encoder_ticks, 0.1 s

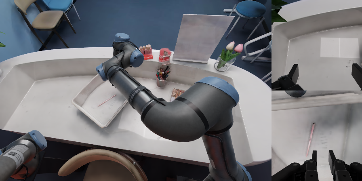R joints -45 -128 -67 -80 114 76, 520 20 141, -35 22 -91, -54 -84 0, 22. L joints -46 -54 -109 -85 71 40, 373 535 425, 48 1 -88, 1 -100 -1, 88. Camera 89 -236 869, 48 14 -86, 15 -99 -7
1541,588,1282,1143,3346,2915,22,1527,1437,803,1082,2857,2498,88

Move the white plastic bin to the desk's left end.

1519,668,1227,1094,3320,2728,22,1527,1437,803,1082,2857,2498,88
